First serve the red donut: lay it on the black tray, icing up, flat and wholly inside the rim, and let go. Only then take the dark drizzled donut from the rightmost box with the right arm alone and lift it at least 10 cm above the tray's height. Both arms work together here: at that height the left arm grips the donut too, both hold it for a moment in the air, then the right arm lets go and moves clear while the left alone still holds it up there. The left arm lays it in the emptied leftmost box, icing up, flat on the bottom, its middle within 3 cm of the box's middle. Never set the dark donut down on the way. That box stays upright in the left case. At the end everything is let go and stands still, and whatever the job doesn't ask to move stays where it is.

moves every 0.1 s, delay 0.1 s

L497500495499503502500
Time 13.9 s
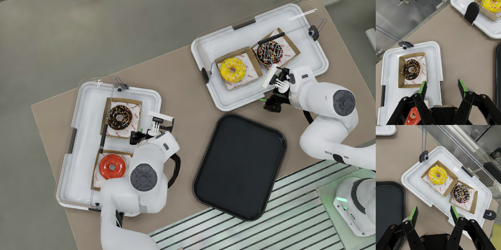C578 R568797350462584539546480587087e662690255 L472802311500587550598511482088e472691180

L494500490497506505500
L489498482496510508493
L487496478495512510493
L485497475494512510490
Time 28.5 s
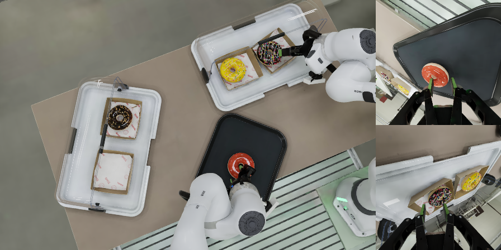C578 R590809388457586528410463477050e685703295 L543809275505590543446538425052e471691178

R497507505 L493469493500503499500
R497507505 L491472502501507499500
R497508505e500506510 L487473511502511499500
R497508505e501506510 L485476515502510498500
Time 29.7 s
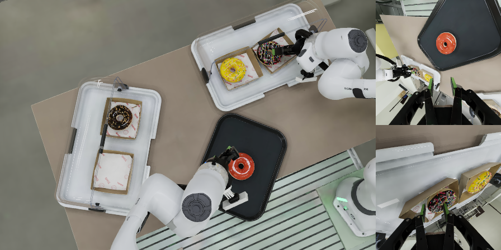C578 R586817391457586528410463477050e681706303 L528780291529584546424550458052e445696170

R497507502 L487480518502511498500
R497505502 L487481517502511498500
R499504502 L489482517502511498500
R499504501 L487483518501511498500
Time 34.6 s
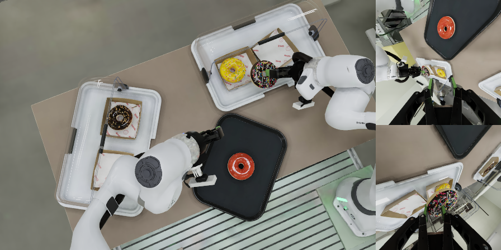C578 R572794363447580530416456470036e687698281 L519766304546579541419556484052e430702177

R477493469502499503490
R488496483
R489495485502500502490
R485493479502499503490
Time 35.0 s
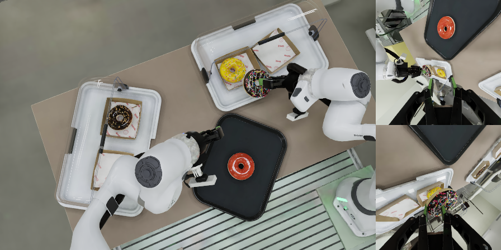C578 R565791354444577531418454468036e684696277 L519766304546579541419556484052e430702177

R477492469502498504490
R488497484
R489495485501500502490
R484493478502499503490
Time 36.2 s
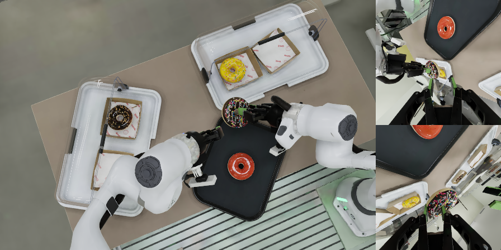C578 R544782325434567533426447459036e672691262 L519766304546579541419556484052e430702177

R484495478501499503490
R488498485
R491497490501500501490
R492497490501499501490
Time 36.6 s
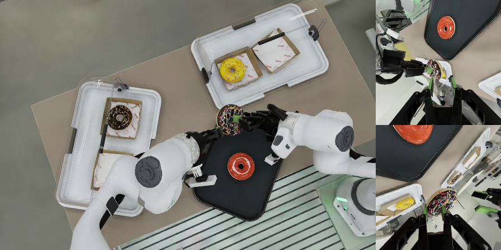C578 R539780319432566533427446457036e669690258 L519766304546579541419556484052e430702177

R494498493
R495499494
R494499494500500501490
R494499494
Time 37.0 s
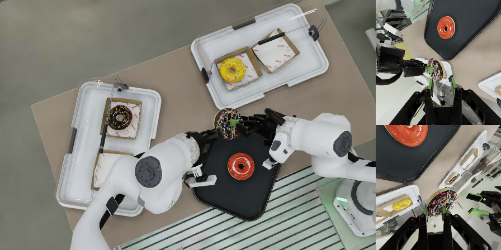C578 R537779316431565533428446456036e667690255 L519766304546579541419556484052e430702177

R495499494500500502490
R495499494
R497500497
hold
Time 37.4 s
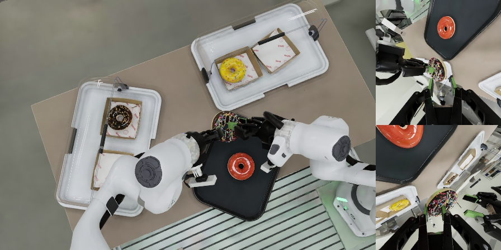C578 R536779315430564533429445456036e666690253 L519766304546579541419556484052e431702177

hold
hold
L505507502
L510513504
L509512504
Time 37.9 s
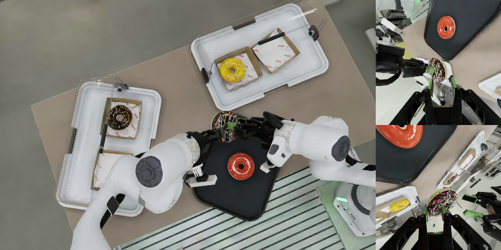C578 R536779315430564533429445456036e665690254 L520769305546579541418556484052e431701178

L506508504
L503506504
L505509504
L506508504
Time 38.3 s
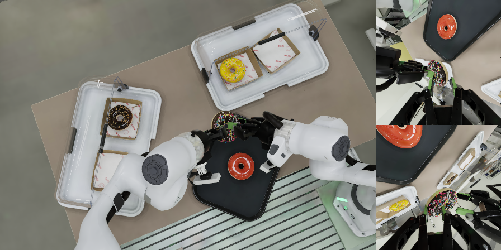C578 R536779315430564533429445456036e665690254 L523773307546579541419556484052e434700182

L503505503
L502505503
L503506503
L504506504
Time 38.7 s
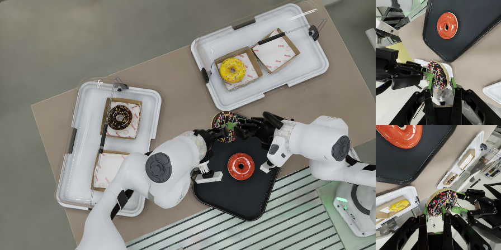C578 R536779315430564533429445456036e665690254 L524775308546579541419556484052e435699184

L503503502500500500460
L501500501500500500460
L500500500500500500460
L500500500500500500460
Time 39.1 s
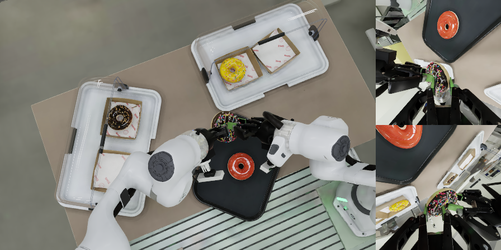C578 R536779315430564533429445456036e665690254 L525775308546579541418556484035e437699185

L500500499499500500466
L500500499499500500467
L500500499500500500467
hold
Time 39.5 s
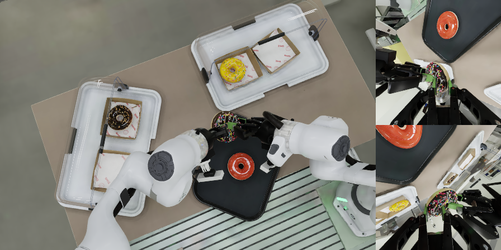C578 R536779315430564533429445456036e665690254 L525776308546579541418555484033e437699185

hold
hold
hold
hold
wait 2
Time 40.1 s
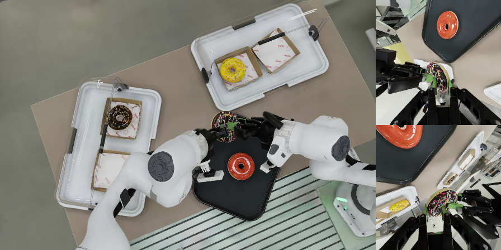C578 R536779315430564533429445456036e665690254 L525776308546579541418555484033e437699185

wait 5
R501501501500500500514
R503502501500500500514
R509496498500500500515
R515490495500500500508
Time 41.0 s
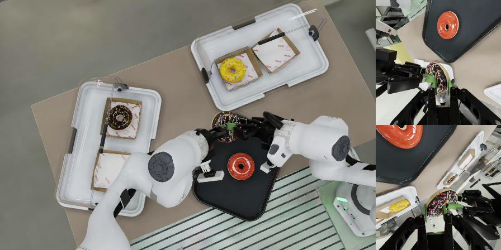C578 R537778314430563533429444456051e673692254 L525775308546579541418556484033e437699185

R528478490 L498500501
R536472486
R542468482
R542468482
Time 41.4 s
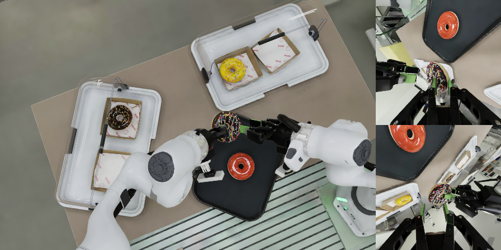C578 R551765308430563533430445456051e695699253 L525775308546579541419556484033e437699185

R533475486
R524483490
R510495495
R504500499e507505507
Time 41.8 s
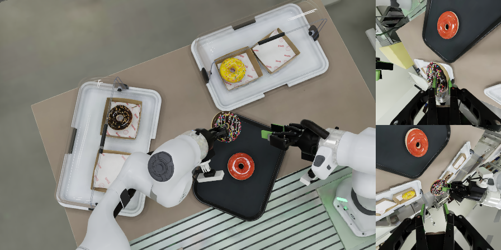C578 R559758304430563533429445456051e713709254 L525775308546579541418556484033e437699185

R500503501e501501506
R500502501
hold
R501502501
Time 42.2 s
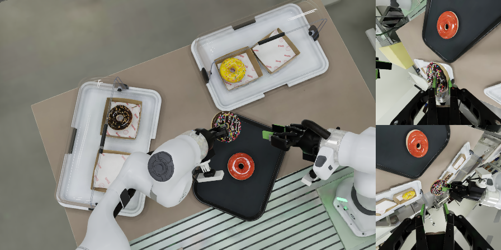C578 R559758304430563533429445456051e714710255 L525775308546579541418555484033e437699184

R501502501
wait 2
L496502498499496499490
L491503496499491499490
L484505492500486498490
L481506490500483498490
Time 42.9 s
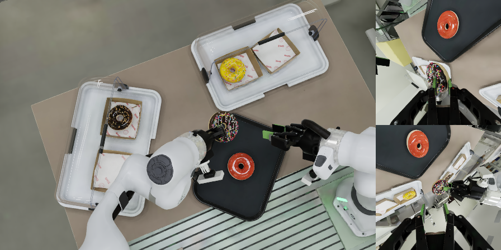C578 R559759304430564533429445456051e714710255 L520777306541579546423557471033e439698179

L480508490500481498490
L480506490500481498490
L480507490500481498490
L480507490499481498490
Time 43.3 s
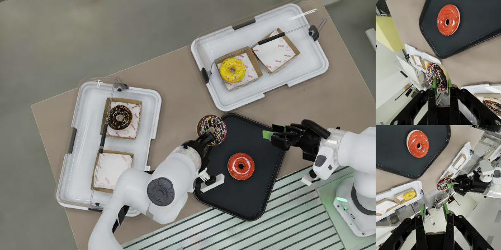C578 R559759304430564533429445456051e714710255 L512779303531578554435559452033e445696170

L480506490499481498490
L480506490500481498490
L479507490500481498490
L480508489500482498490
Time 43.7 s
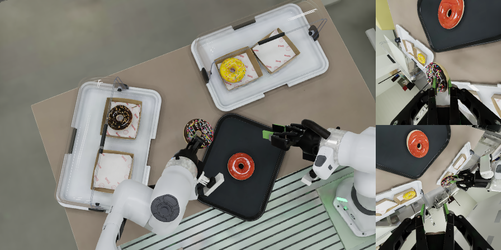C578 R559759304430564533429445456051e714710255 L502782299516578561456561434033e455696159

L480506490499482498490
L480506490499481498490
L480507490499481498490
L480507489500481498490
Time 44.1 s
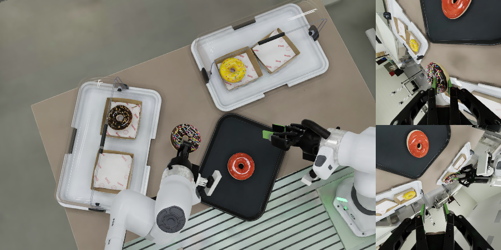C578 R559759304430564533429445456051e714710255 L494784295502579562478561424033e464697151

L479507489500481498490
L480507489499481498490
L480507490499482498490
L481507491499482497490
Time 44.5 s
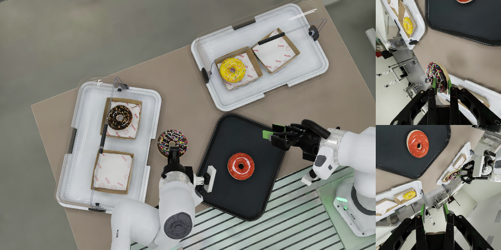C578 R559759304430564533429445456051e714710255 L486787291490579560499560420033e472699146

L480507490499481497490
L481507489499481498490
L481507490499482498490
L480507490499482498490e509502497
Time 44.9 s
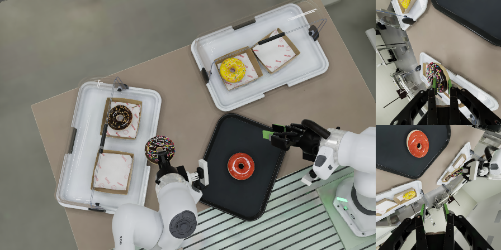C578 R559759304430564533429445456051e714710255 L477789287477581554524559423033e478700143

L480507490499481497490e507501500
L481506490499481498490
L480506490499482498490
L480507490499482498490
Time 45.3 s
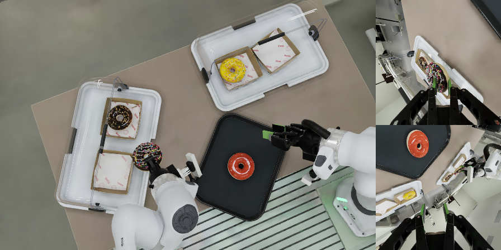C578 R559759304430564533429445456051e714710255 L468792282466583545547556432033e482701143

L481507491499482497490
L482506491499481497490
L481508491499481497490
L479510492498482498490
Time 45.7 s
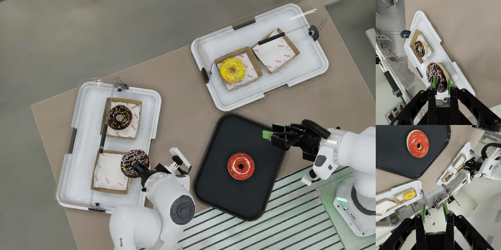C578 R559759304430564533429445456051e714710255 L458795277457585531568553450033e487700146

L477512494499485498490
L479512497499488498490
L483511498499492498490
L487509499500494499490
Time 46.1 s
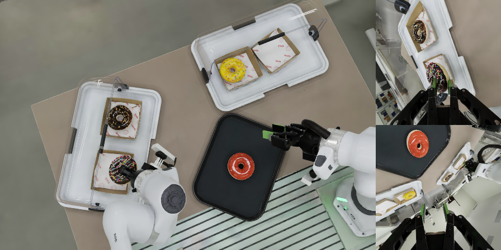C578 R559759304430564533429445456051e714710255 L450799275455586523576551460033e490699150

L494505501500496499490
L495505501e495496507
L495506502e494496508
L493507501
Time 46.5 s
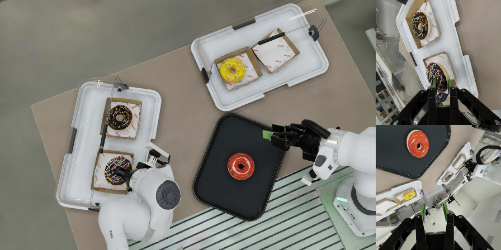C578 R559759304430564533429445456051e714710255 L447801275454586521578550463033e490698153

L495506502500499499490
L495506501
L495506502
L494506502
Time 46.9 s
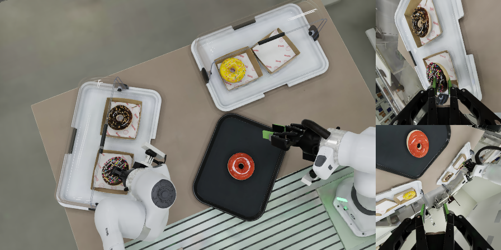C578 R559759304430564533429445456051e714710255 L444802276455587521579550464033e489697156

L496504501
L499503501
L501502501
L502502501
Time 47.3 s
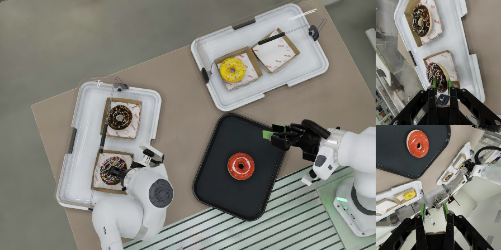C578 R559759304430564533429445456051e714710255 L443803276455587521579550464033e489696157

L501502500
L501502500
L501502500
L501502501
L501502501
L501502501
L501502500
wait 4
L496508501
L491514501
L491512501
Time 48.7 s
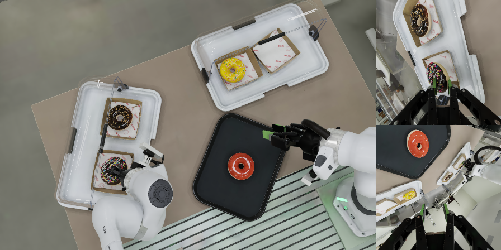C578 R559759304430564533429445456051e714710255 L442806276455587521579549463033e489696159

L494509501
L497507501
L495510500
L495509501
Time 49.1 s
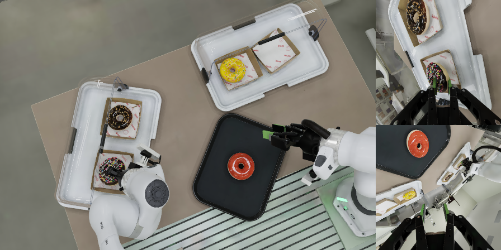C578 R559759304430564533429445456051e714710255 L440810276455587521579549463033e489694164

L496506501
L498506501
L499507500
L499507500
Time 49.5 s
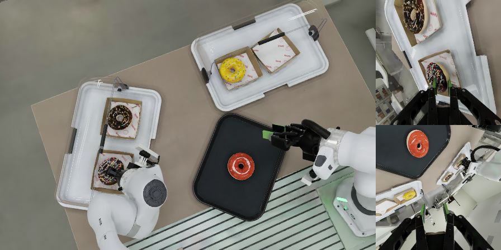C578 R559759304430564533429445456051e714710255 L439813276455587521579549463033e489694167

L499504500
hold
hold
hold
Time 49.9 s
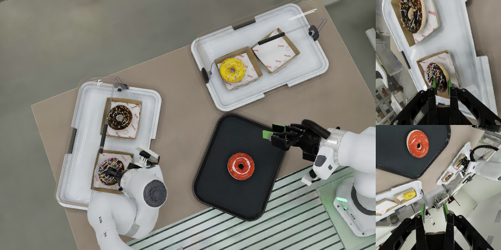C578 R559759304430564533429445456051e714710255 L439814276455587521579550463033e489693168

hold
L500500500500499501524
L500500500500499500524
L500500500500500500524
L499500500500500500517
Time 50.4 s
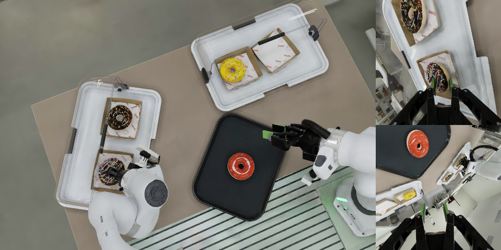C578 R559759304430564533429445456051e714710255 L439814276455587521579550464053e489693168

L500500500500500500508
hold
hold
hold
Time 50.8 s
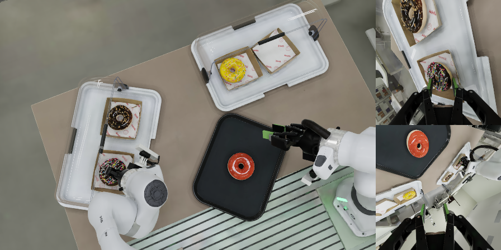C578 R559759304430564533429445456051e714710255 L439814276455587521579550464057e489693168

hold
hold
hold
hold
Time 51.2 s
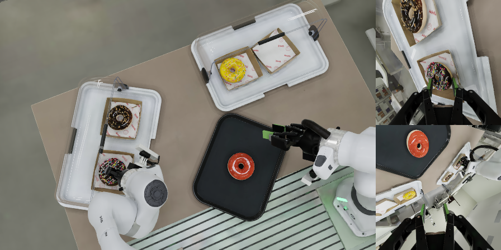C578 R559759304430564533429445456051e714710255 L439814276455587521579550464057e489694166

L504492498
L508485496
L519474493
L526470490
L532469488
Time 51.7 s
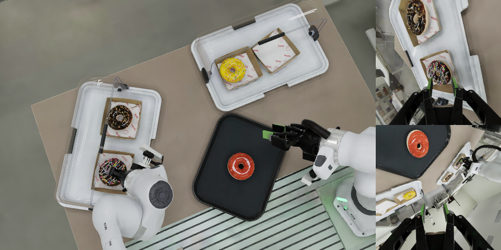C578 R559759304430564533429445456051e714710255 L447804274454586521579551465057e489697155

L532469488
L526476491
L519483493
L508494496
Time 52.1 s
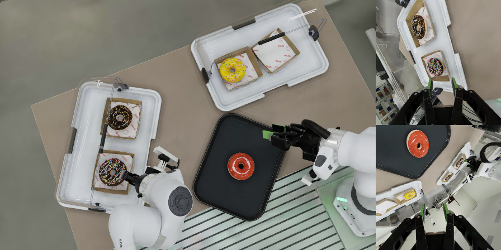C578 R559759304430564533429445456051e714710255 L457795271454586521579550465057e488702144

L502498498
hold
hold
hold
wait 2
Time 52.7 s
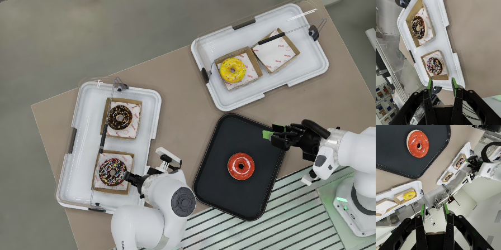C578 R559759304430564533429445456051e714710255 L457794270454587521579550464057e488702143

hold
hold
hold
hold
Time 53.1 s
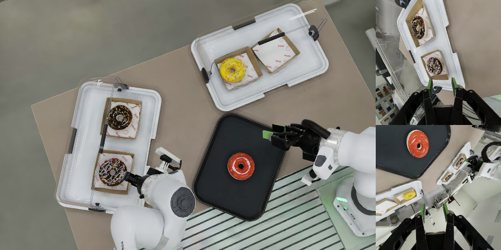C578 R559759304430564533429445456051e714710255 L457794270455587521579550464057e488702142

hold
hold
hold
hold
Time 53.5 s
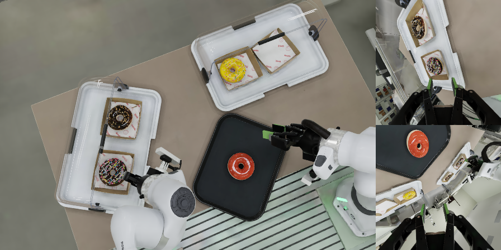C578 R559759304430564533429445456051e714710255 L457794270455587521579550464057e488702142

hold
hold
hold
hold
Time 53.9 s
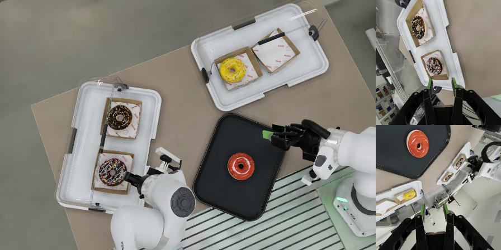C578 R559759304430564533429445456051e714710255 L457794270455587521579550464057e488702142

done
